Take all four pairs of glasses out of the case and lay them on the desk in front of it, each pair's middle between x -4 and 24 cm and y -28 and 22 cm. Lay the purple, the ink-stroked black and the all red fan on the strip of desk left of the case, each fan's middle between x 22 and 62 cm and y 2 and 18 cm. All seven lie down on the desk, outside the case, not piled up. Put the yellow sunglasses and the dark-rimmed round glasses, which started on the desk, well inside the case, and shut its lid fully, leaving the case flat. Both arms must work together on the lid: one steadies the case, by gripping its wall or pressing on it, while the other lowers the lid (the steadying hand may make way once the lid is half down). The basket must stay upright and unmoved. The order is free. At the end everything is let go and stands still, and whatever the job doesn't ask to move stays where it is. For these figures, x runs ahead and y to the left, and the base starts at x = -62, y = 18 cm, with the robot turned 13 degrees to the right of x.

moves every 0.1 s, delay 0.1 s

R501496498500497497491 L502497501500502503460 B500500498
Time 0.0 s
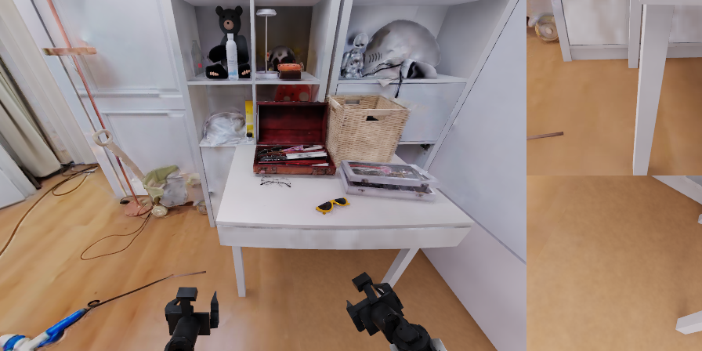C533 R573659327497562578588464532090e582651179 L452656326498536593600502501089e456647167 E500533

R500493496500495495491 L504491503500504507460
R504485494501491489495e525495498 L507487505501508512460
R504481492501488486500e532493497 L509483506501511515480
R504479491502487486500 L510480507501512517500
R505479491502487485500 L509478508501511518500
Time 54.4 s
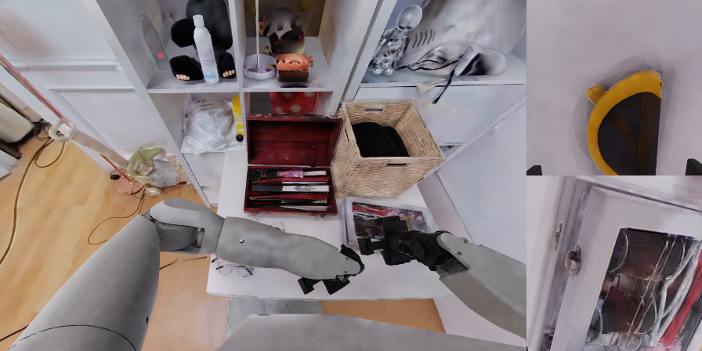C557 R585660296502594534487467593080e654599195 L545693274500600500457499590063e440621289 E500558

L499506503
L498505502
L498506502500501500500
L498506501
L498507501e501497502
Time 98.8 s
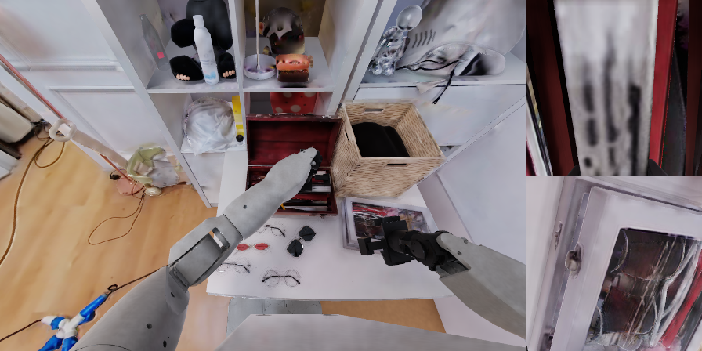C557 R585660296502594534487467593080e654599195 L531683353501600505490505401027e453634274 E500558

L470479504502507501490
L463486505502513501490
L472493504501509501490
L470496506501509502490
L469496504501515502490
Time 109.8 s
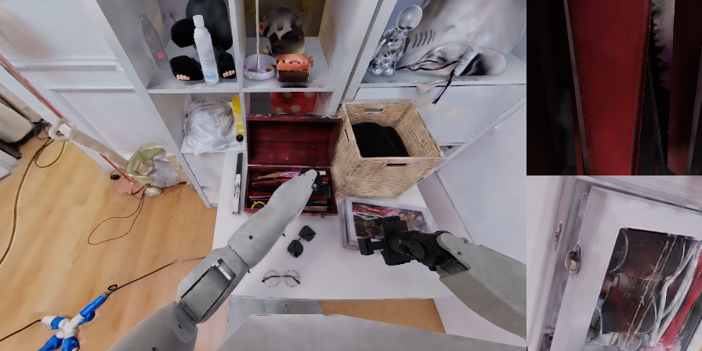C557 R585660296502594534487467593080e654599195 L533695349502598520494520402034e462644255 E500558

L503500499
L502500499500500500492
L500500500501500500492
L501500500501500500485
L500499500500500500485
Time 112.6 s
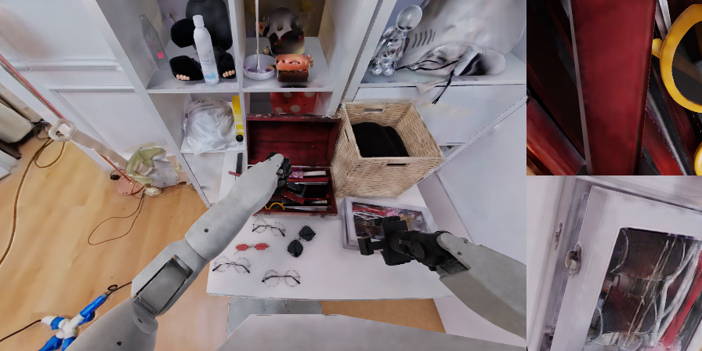C557 R585660296502594534487467593080e654599195 L505678350504599515454515412021e433640260 E500558

L478495503500512501490e470486509
L472494506500510502490e465482512
L466491509500515503490
L473490510501511502490
L472493510501510502490
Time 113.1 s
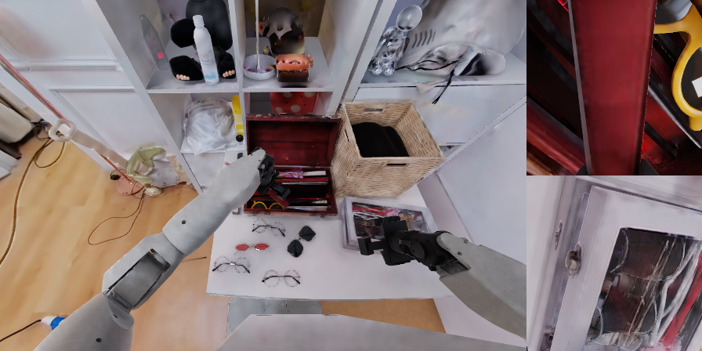C557 R585660296502594534487467593080e654599195 L492677351504599511434511426021e420634263 E500558

L471495506500515501490e468479508
L467495507500519502490e463474511
L457493512500518504490
L458492516501517504490
L466495512500518503490
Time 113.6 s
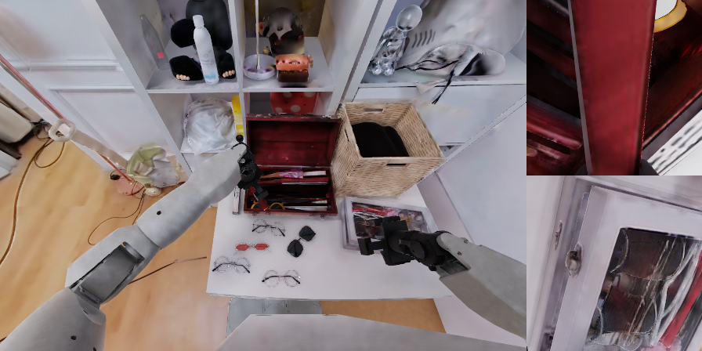C557 R585660296502594534487467593080e654599195 L477677354504600508414508450021e406626266 E500558

L471498509499519502490e476477509
L471498509499518502490e477476510
L468495514500517503490
L466494516500517503490
L470497513500518503490
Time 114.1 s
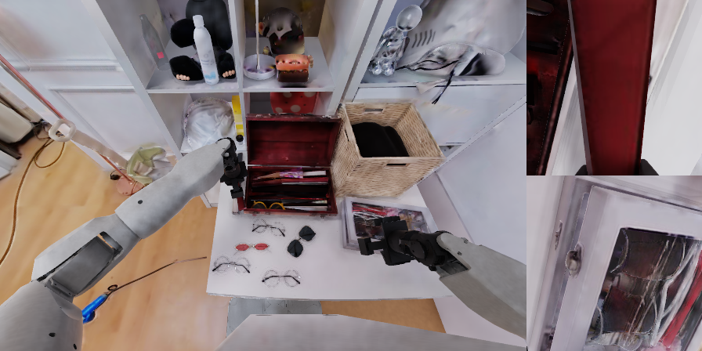C557 R585660296502594534487467593080e654599195 L464678357503600503402504482021e397617269 E500558

L472499511500519503490e482474511
L473506511499518503490e484474512
L469507515500518503490
L474513516502510503490
L483518512502506501490e491469519
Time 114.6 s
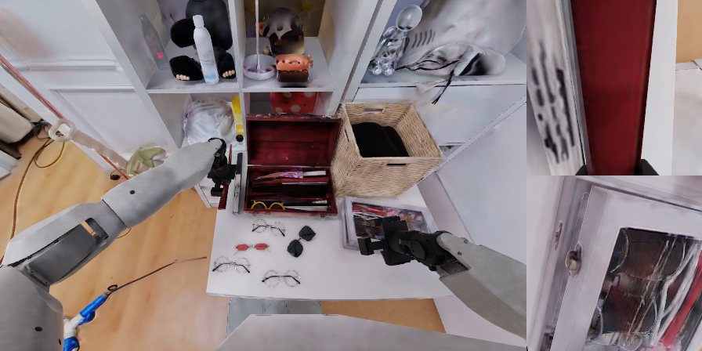C557 R585660296502594534487467593080e654599195 L455686359501600500401501511021e392608274 E500558

L487516512502503502490e498480515
L493507512
L499503510
L505505505e502489510
L503508502e501486512
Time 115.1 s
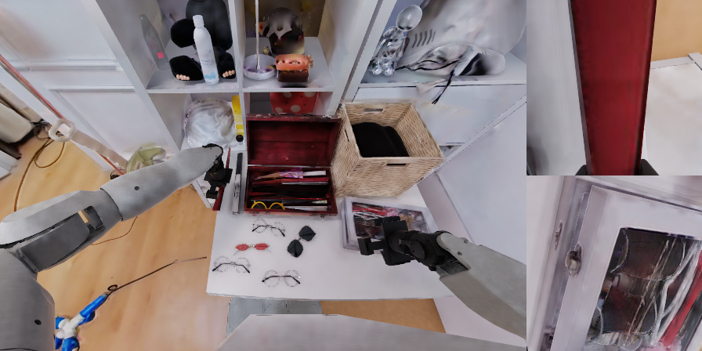C557 R585660296502594534487467593080e654599195 L451695360499600501401499514021e390601279 E500558

L500502506
L500496512
L501498508
L502503503e502488510
L502502502e501486511
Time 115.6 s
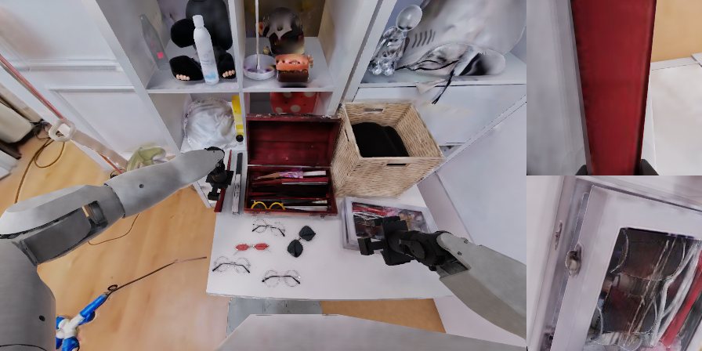C557 R585660296502594534487467593080e654599195 L451699360499600501401499514021e391599282 E500558

L501496507
L502493510
L501497505501500499519
L502498502500500499519
L501497502500500500514
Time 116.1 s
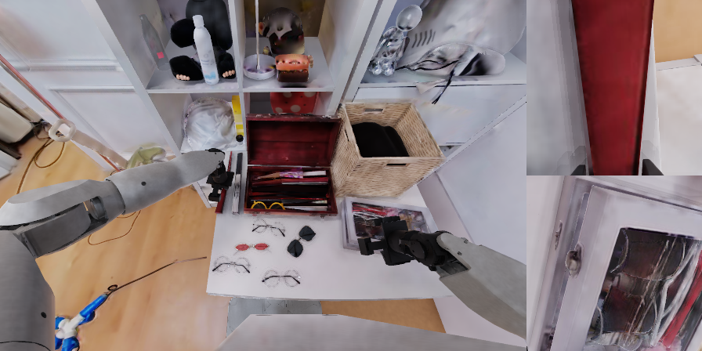C557 R585660296502594534487467593080e654599195 L451699361500600501401500513037e392597284 E500558

L501497502
L501497502
L501498502
L500497502
L501497501
L500498501
hold
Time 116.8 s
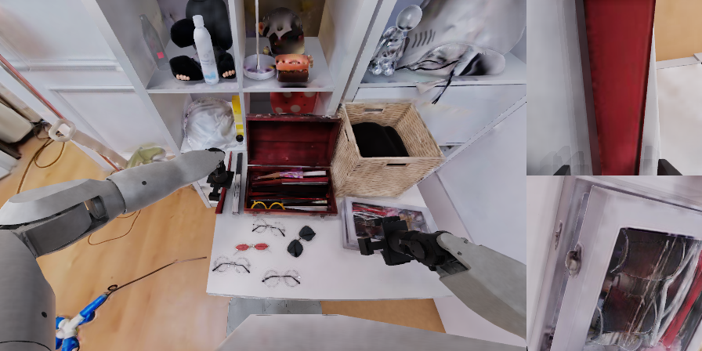C557 R585660296502594534487467593080e654599195 L451699362500600501401499513038e392596284 E500558

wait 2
L501493499
L500486499
L501470501501499500500
L501457503501498500500
L507458506501491499492
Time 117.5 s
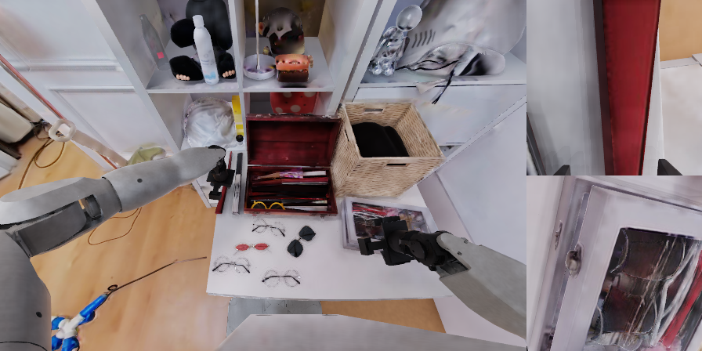C557 R585660296502594534487467593080e654599195 L452690361499600501401499512038e390594284 E500558

L514465507502485499492
L519480504502482498488
L524489502501482498493
L523495501500482499500
L524497501500483498500
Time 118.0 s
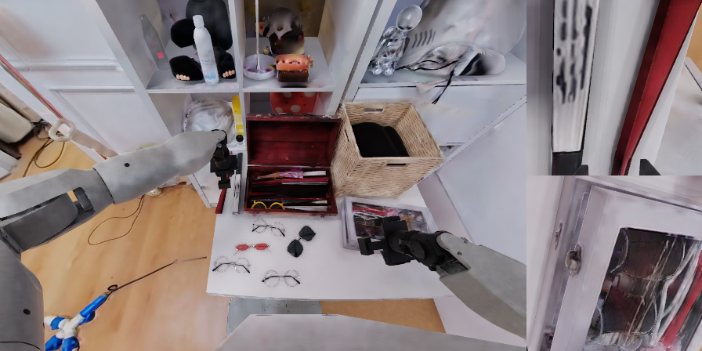C557 R585660296502594534487467593080e654599195 L460678365500600504402501480023e390591286 E500558

L523497501500482498500
L522497502500481499500
L522498501500482499500
L524498501500482498500
L522499501500482499500
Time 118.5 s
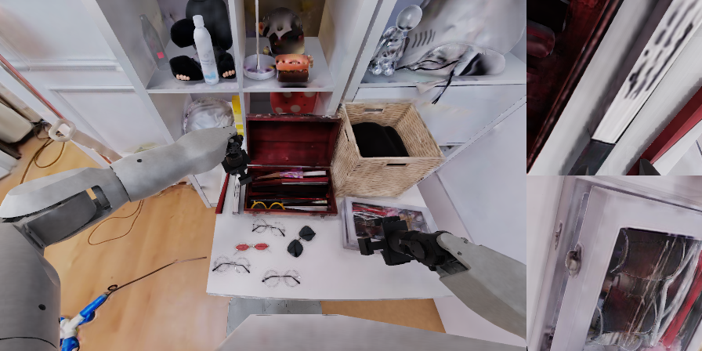C557 R585660296502594534487467593080e654599195 L471675367502600506414504449023e396595289 E500558

L521500502500482499500
L522501501500482499500
L523501501500481498500
L523502501500481498500
L522502501500482499500
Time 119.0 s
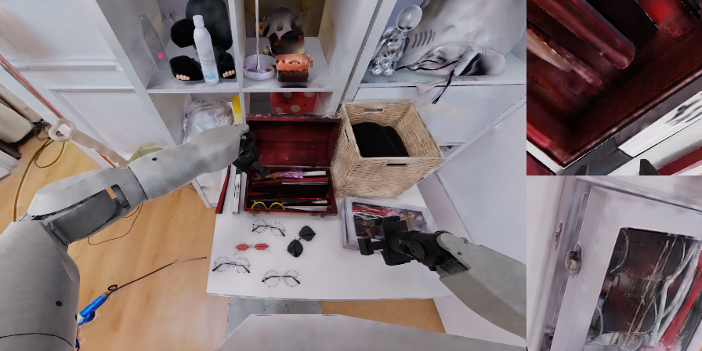C557 R585660296502594534487467593080e654599195 L481674369502600508436507423023e404599291 E500558

L522503501500482499500
L523503501500482498500
L523503501500482498500
L522503501500482499500
L523503501500481499500
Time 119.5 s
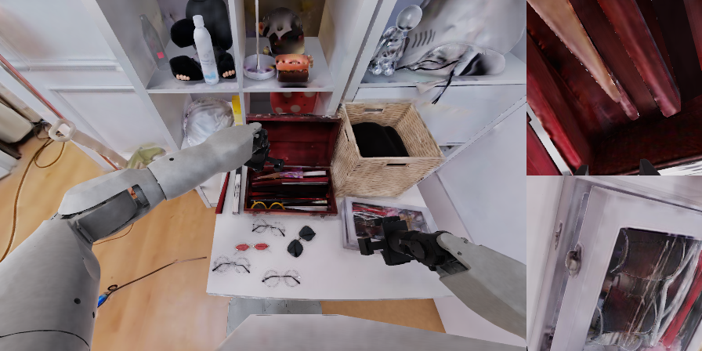C557 R585660296502594534487467593080e654599195 L491675371500600510465509407023e412604293 E500558

L524502501500481498500
L524503501500482498500
L523504501500482499500
L521512501500484499500e527520495
L518517502500487498500e527522492
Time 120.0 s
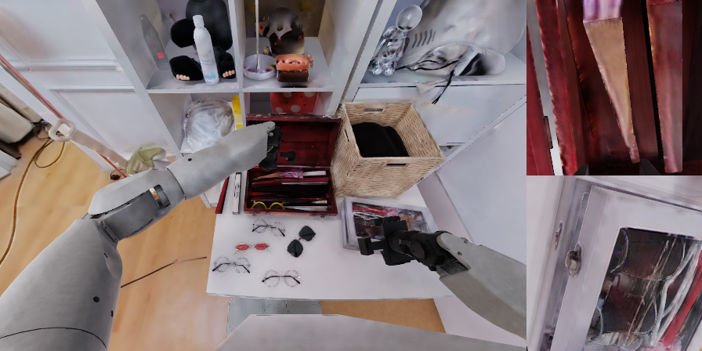C557 R585660296502594534487467593080e654599195 L502675374500599511498511401023e422609294 E500558

L511519497499492499500
L505521493498497500500
L500516498
L498513501
L499510501e509510493
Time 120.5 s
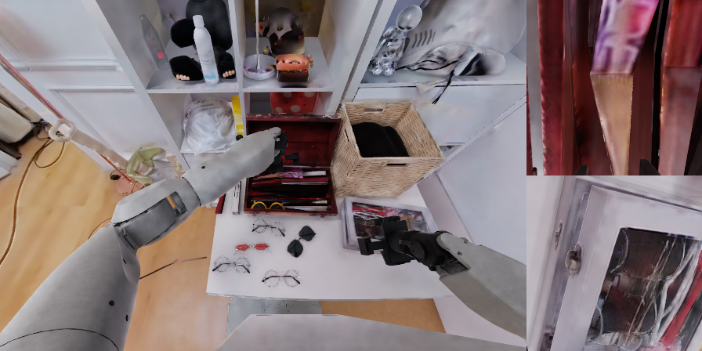C557 R585660296502594534487467593080e654599195 L504683374499599511506511401023e429615291 E500558

L500508499e509511492
L503511496
L503512494
L501510498
L499509499
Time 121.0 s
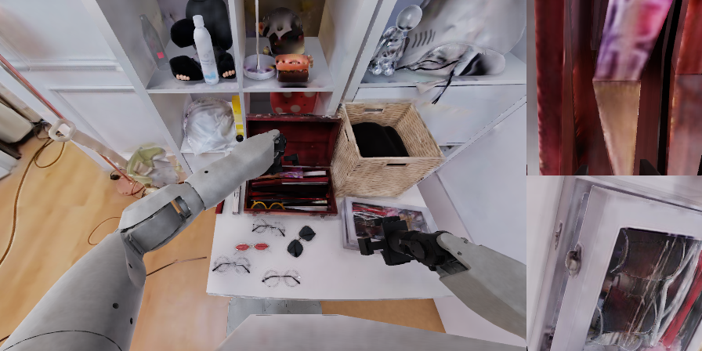C557 R585660296502594534487467593080e654599195 L504686374499599510506510401023e432618289 E500558

L499506499e506506495
L500503498e505505495
L501503497
L501503497
L501502497
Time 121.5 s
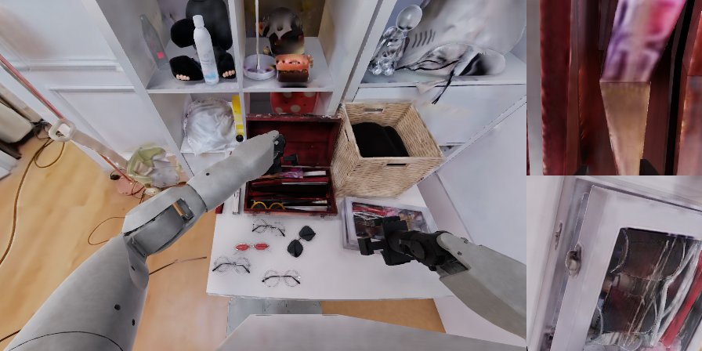C557 R585660296502594534487467593080e654599195 L504687375499599511507511401023e433620288 E500558

L500502498
L500502498
hold
hold
hold
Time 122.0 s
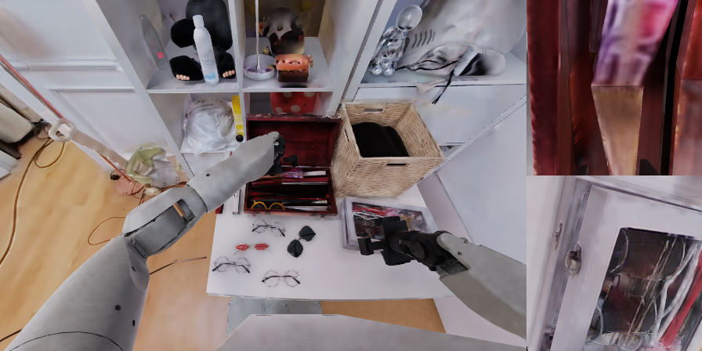C557 R585660296502594534487467593080e654599195 L504688374499599511506511401023e433620288 E500558

hold
L500504499
L500507498500501500500
L500508496
L500507498
L500506501e508507494
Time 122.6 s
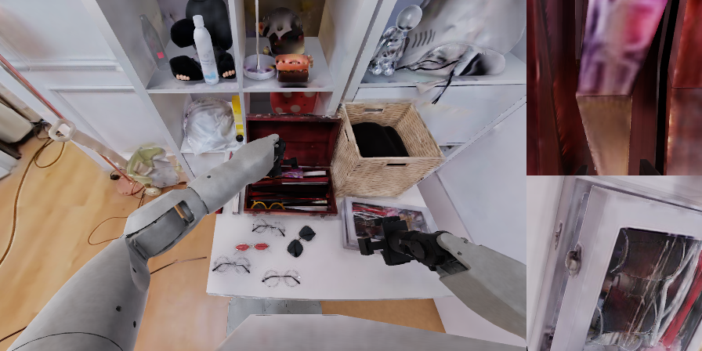C557 R585660296502594534487467593080e654599195 L504691373499599510505510401023e434621287 E500558

L500507501e509508493
L502507498
L502507497
L500504500
L499501502
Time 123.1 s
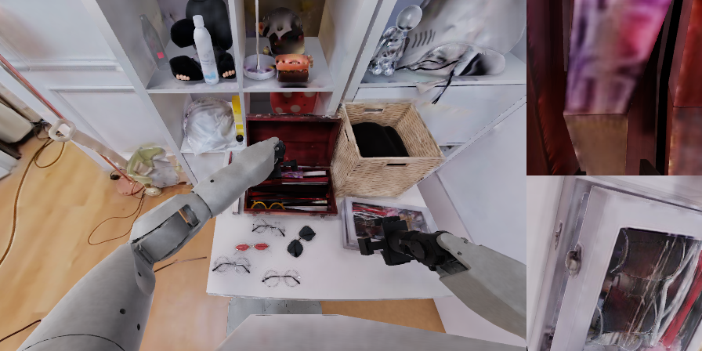C557 R585660296502594534487467593080e654599195 L504694373499599510505510401023e436624285 E500558

hold
Le503502498
Le503502498
hold
hold
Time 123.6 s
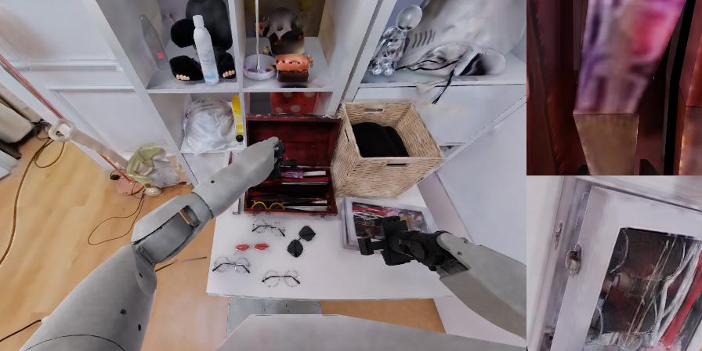C557 R585660296502594534487467593080e654599195 L504694374499599511505511401023e437624285 E500558

hold
hold
L500499500500500500492
L501499500500500500492
L500499500500500500488
L500499500500500500491
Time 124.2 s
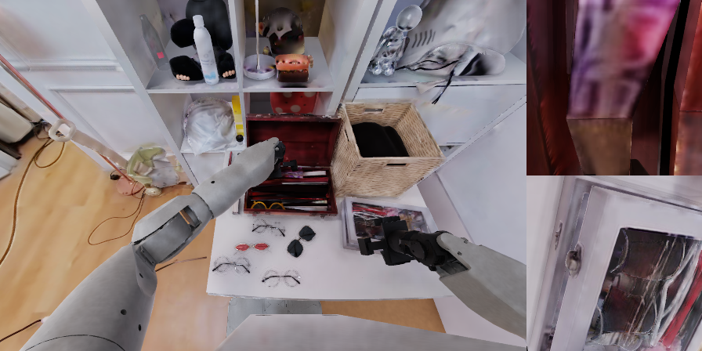C557 R585660296502594534487467593080e654599195 L504694374500599510505510401013e437624285 E500558

L500499500500500500492
L500499500500500500495
L500499500500500500495
L500494500
L500489499
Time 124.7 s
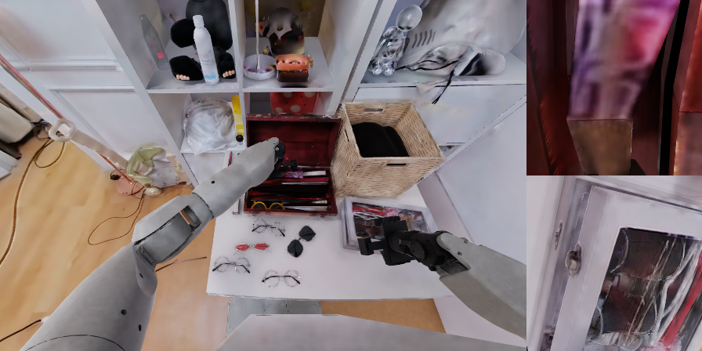C557 R585660296502594534487467593080e654599195 L504694373499600510505510401012e436624285 E500558

L499480498
L498473498
L493471497e487498498
L491470495e486499495
L492474490
